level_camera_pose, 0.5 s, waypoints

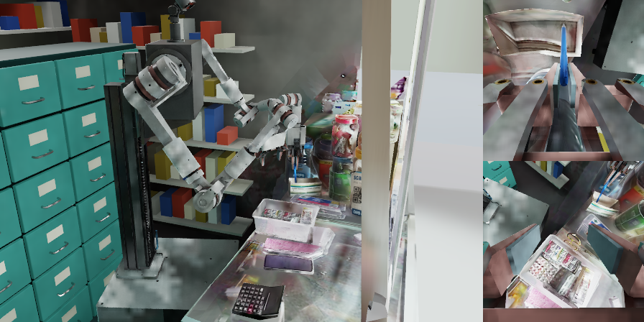R 108 533 1473, 1 79 62, 94 -21 26, 59. L 249 688 1821, 1 100 -1, -100 1 -7, 9. Base. Camera 811, 0 34 94, 100 0 0
R527633618501579562594479526059 L562672705501600499400501493009 B500500500

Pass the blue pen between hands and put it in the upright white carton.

R527633618500579562594479526060 L562673705501600498400501493001
